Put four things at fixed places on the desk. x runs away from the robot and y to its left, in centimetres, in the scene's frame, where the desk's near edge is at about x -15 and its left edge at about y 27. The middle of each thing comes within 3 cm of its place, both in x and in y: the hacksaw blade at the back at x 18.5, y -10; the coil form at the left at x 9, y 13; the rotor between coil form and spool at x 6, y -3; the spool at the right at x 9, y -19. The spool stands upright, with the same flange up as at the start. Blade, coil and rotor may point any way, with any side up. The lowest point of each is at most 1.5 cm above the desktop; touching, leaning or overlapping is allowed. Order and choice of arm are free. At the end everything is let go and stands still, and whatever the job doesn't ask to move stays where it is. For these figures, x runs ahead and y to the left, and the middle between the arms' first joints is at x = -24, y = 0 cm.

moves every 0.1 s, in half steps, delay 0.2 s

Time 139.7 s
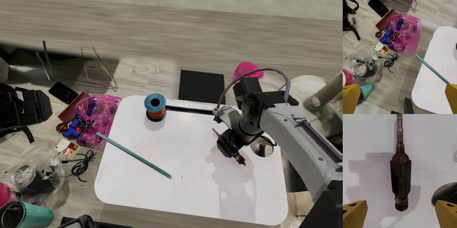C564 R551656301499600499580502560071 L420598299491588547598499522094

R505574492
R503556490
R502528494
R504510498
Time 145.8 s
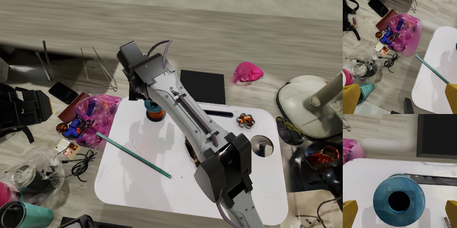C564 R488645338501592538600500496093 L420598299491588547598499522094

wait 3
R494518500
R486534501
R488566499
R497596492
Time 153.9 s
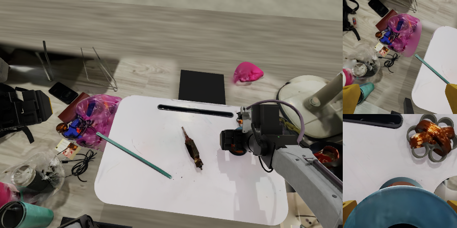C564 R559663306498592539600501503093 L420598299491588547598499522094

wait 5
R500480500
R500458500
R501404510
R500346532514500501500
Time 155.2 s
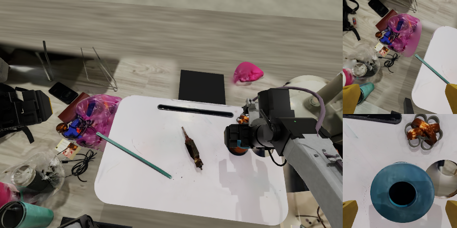C564 R559648304499596528600501499093 L420598299491588547598499522094

R546540583467604512500
R546550583473606514500
R535544568489584511500
R522538553499560510500
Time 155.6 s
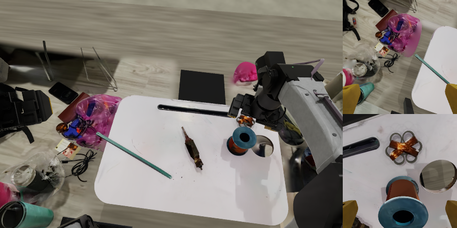C564 R565651317502600500588498452093 L420598299491588547598499522094

R508512533505534508500
R504494528508518503500
R502484524510510501500
R504484522508508501500
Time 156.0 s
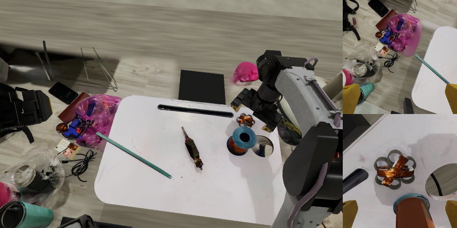C564 R567657321499600495575497434093 L420598299491588547598499522094

R503484520508506501500
R504484522508504501500
R503490514506504502500
R505494508
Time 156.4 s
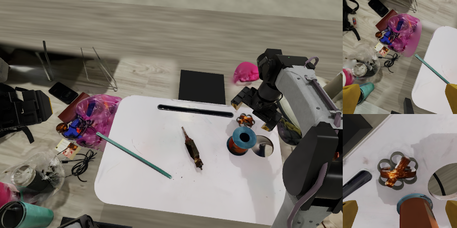C564 R567657322499600497573499432093 L420598299491588547598499522094

R502498502
hold
hold
hold
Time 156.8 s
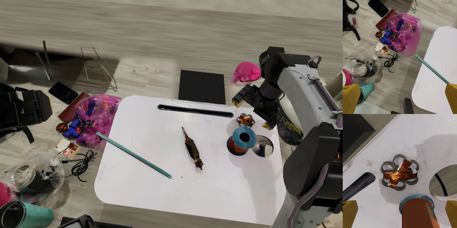C564 R568656323498600499572500430093 L420598299491588547598499522094

R505518508
R509536511
R509566509
R504590498
R497590482490496501500
R494580472488496501500
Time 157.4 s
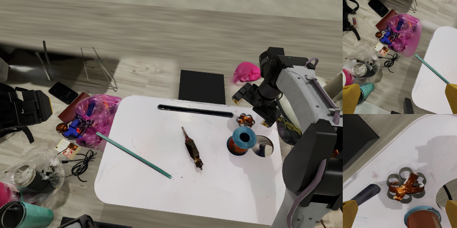C564 R569660327499600504571504430093 L420598299491588547598499522094

R494550476492496501500
R495528480494496500500
R495518482494496500500
R495516482494496500500
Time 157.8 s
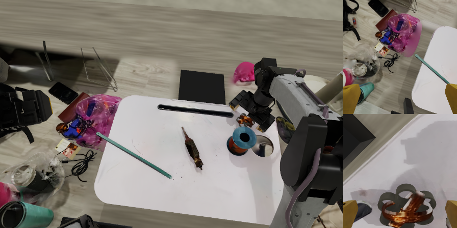C564 R569670326498600502571502430093 L420598299491588547598499522094

R495516482494496500489
R495516482494496500489
R495512486494496500460
R495506492498498500460
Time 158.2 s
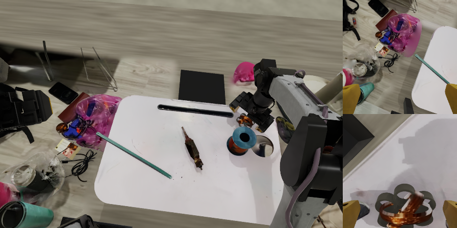C564 R569671325498600500571501430083 L420598299491588547598499522094

R498504496498498498460
R500504496498498500460
R500504496498500500460
R500504496498500500460
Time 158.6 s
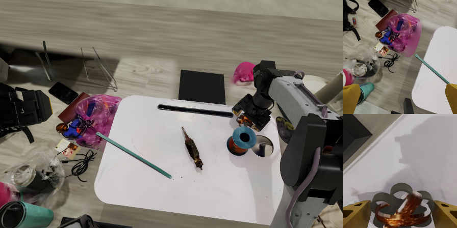C564 R569671325498600500572501430062 L420598299491588547598499522094

R498504496
R500504496
R500504496
R500504496
R500504496
R500504496
R500482496
R500462496
R488414499500496500490
R477368510506494500490
R436348527518482499490
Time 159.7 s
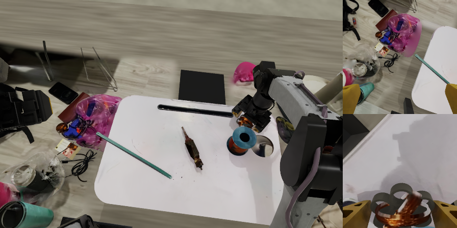C564 R568670322497600494572498430062 L420598299491588547598499522094

R394348532526470498490
R357376518524456500490
R343400513524448502490
R342430504520440503490
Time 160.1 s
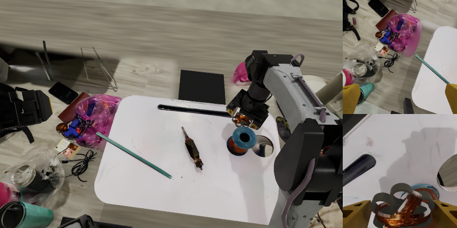C564 R557657320498599490579495439062 L420598299491588547598499522094

R342446500518436505490
R342460500516432505490
R342474500515430507490
R341498498510432505490
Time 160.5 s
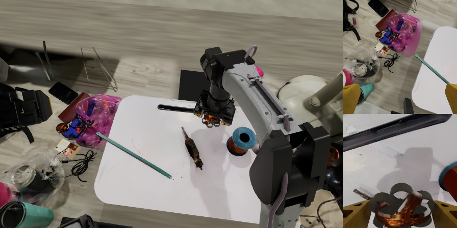C564 R531652318500600493595498469062 L420598299491588547598499522094

R343514493508434503490
R343524493508442503490
R343524493508448505490
R359528496508462505490
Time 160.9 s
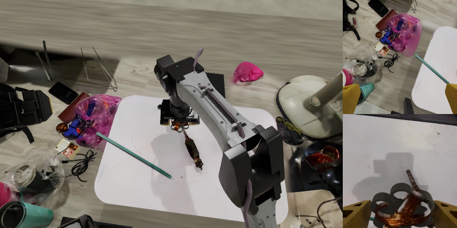C564 R501657316501600494600500510062 L420598299491588547598499522094

R375532497508474505490
R416530502508486505490
R448526508509494507490
R473512512509500507490
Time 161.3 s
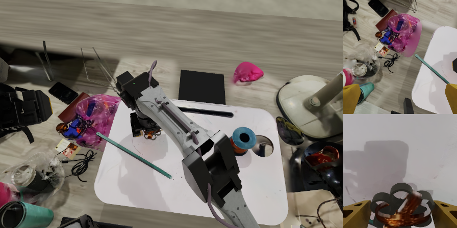C564 R483667313502600494596499527062 L420598299491588547598499522094

R483504511506502506490
R492498505
R492494507
R493494509504502504533
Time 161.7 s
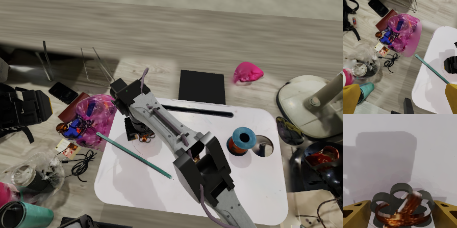C564 R479671313501600496596500530062 L420598299491588547598499522094

R495494508504502504533
R494494506504502502525
R494490506
R495488508504502504500
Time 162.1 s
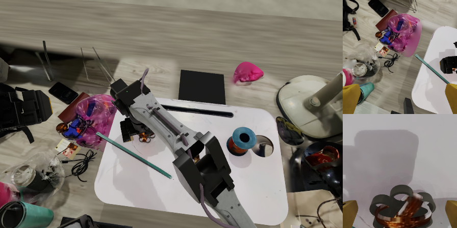C564 R479672313501600496596500530093 L420598299491588547598499522094

R492488507
R494488506
R494490506
R496490506
R496490504
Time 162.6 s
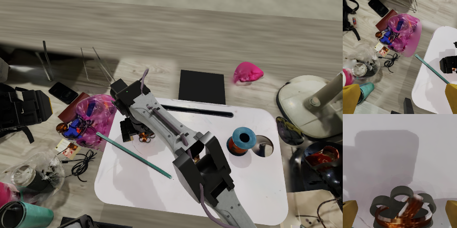C564 R478672313501600496596500529093 L420598299491588547598499522094

R496490504
R496490502
R498490502
R498490502
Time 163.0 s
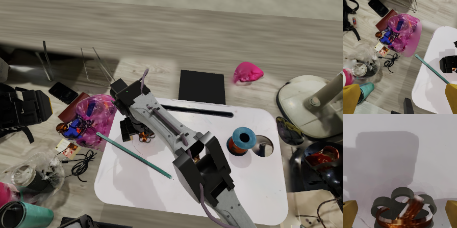C564 R478672314500600497596501529093 L420598299491588547598499522094

R498490502
R498490502
R498490502
R498492502
R498492502
R498492502
R498492502
R498492502
R500496500
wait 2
R502504498
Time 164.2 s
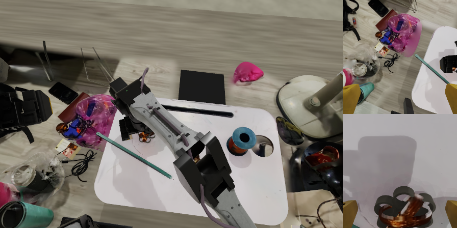C564 R478671314499600498596501529093 L420598299491588547598499522094

R502504498
R502504498
R502486498
R502468498
R498422498504496504500
R494392498511490507500
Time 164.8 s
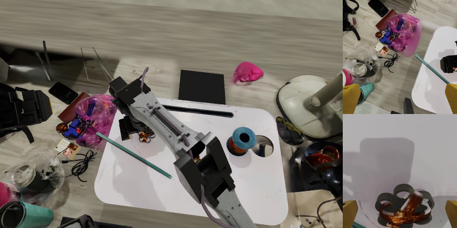C564 R478668314500600497596501529093 L420598299491588547598499522094

R480400473511456507500
R462414451511424507500
R454460423500396498500
R457510405491384485500
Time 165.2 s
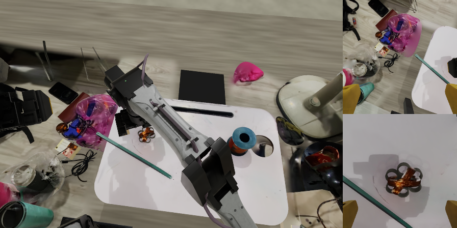C564 R476651313494600503591504541093 L420598299491588547598499522094

R466574416489400483500
R473612430491420487500
R495614452493450488460
R510586469493470490460
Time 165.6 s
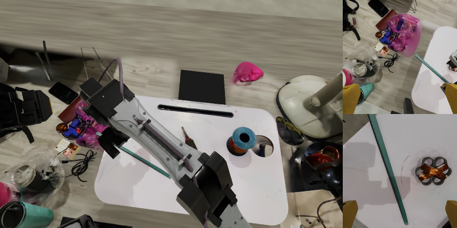C564 R468653301497600500564502577093 L420598299491588547598499522094

R511538487498484494472
R506512494500490498490
R504502496500494498495
R506506496500494498500
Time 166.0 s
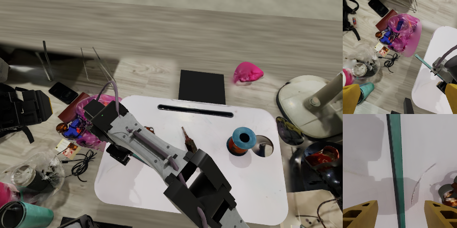C564 R467666297500600497552502586046 L420598299491588547598499522094

R506508494498494496500
R508510493498496496500
R506508494
R506508494
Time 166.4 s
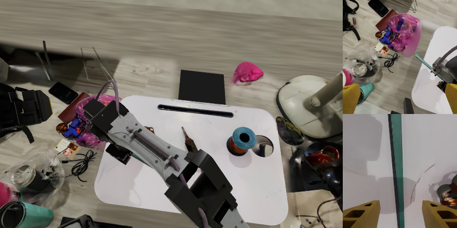C564 R467665297500600498550502586043 L420598299491588547598499522094

R502504496
R502504498
hold
hold
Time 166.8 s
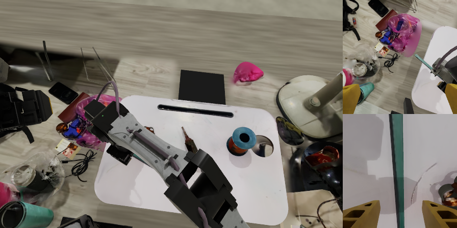C564 R468666297501600497550502587043 L420598299491588547598499522094

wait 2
R498514494
R495526490
R493536492
R494538496
R498534502
R502530506
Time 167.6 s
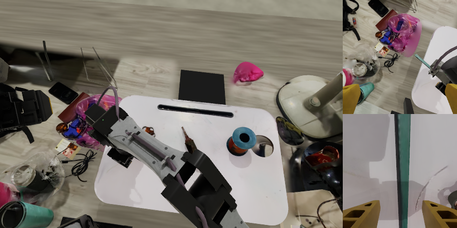C564 R467670296501600497549502587043 L420598299491588547598499522094

R502524506
R502520504
R502516504
R502516504
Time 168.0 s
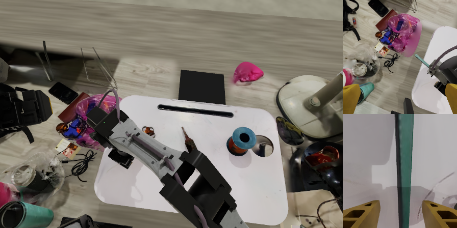C564 R467672296501600497549502587043 L420598299491588547598499522094

R502516506500500500488
R502516506500500500488
R504514504498500498463
R504510502498500498468
